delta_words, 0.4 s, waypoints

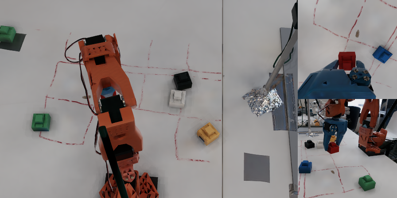R -83 700 403, 4 100 -1, -22 2 98, 30. Camera 763, 0 88 47, 100 0 0

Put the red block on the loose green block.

R left 104 up 8 near 41 ccw 18 close 16
